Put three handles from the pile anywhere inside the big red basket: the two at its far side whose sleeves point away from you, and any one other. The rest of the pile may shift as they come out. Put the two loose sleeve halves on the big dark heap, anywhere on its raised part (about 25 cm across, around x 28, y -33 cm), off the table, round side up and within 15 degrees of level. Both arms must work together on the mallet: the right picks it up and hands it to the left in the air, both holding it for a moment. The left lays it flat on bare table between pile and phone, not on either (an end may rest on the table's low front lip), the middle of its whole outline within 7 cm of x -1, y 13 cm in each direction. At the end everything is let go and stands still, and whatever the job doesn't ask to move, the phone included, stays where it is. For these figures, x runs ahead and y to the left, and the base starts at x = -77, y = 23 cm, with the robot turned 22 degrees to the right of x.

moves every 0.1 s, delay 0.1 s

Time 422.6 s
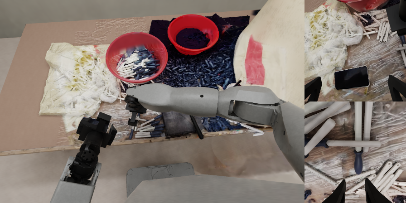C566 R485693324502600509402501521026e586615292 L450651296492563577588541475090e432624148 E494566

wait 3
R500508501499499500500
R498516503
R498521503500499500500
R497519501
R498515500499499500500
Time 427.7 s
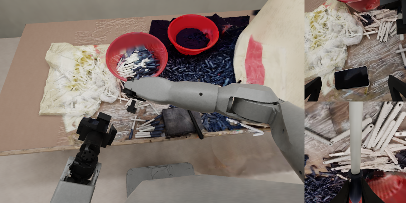C566 R487681344508595531407496536016e585613294 L450651296492563577588541475090e432624148 E494566

R504445512501519505500
R506454522501519504500
R508472533501516503500
R508485537501512503500e497482513
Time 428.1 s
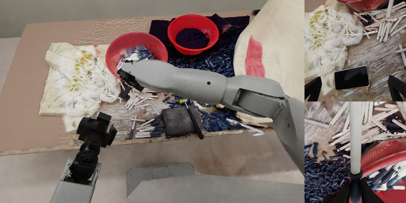C566 R489661349510595530420490559016e586608298 L450651296492563577588541475090e432624148 E494566

R509494538501511502500e496483512
R507495526501507501500
R505494529501508502500
R505497531500509502500
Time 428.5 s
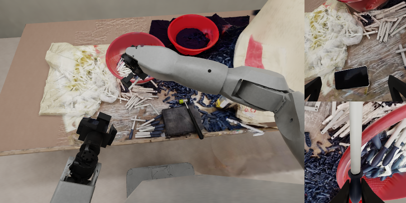C566 R493659362512595530429487569016e585604301 L450651296492563577588541475090e432624148 E494566

R505498536500510502500e489488509
R504496527501507502500e494487509
R505498528501508502500
R505504531501510503500
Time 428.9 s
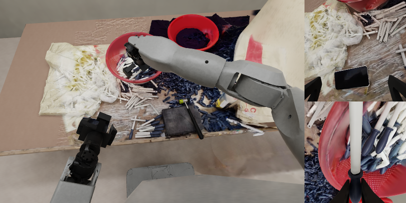C566 R495660374513595529437485577016e581601304 L450651296492563577588541475090e432624148 E494566

R506509533501512503500
R504519518500511502500
R499525505499509502500
R497527497499506502500
